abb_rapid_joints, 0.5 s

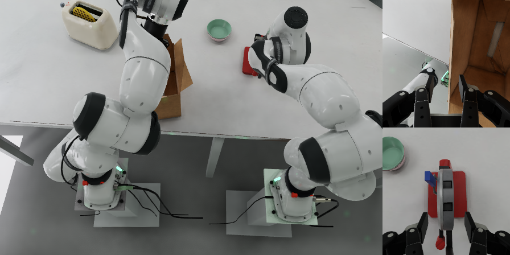R joints -20 -29 38 -146 17 147 16, 487 -250 193, 45 1 -89, -11 -99 -7, 56. L joints 55 -40 -71 -108 -16 71 -18, 348 227 252, -34 37 -86, 19 -87 -45, 41. Camera -313 19 1129, 41 2 -91, 6 -100 1
T_ROB_R: MoveAbsJ [-20.0,-29.3,38.5,-146.0,16.6,146.8,15.6], vmax, fine, tool0;
T_ROB_R: g_MoveTo 55.7;
T_ROB_L: MoveAbsJ [54.9,-40.0,-71.2,-108.0,-16.0,71.1,-18.4], vmax, fine, tool0;
T_ROB_L: g_MoveTo 41.2;

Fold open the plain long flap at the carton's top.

T_ROB_R: MoveAbsJ [-20.0,-29.3,38.5,-145.9,16.4,146.9,15.7], vmax, fine, tool0;
T_ROB_R: g_MoveTo 55.4;
T_ROB_L: MoveAbsJ [50.6,-40.0,-67.9,-112.6,-16.8,75.8,-16.4], vmax, fine, tool0;
T_ROB_L: g_MoveTo 41.9;
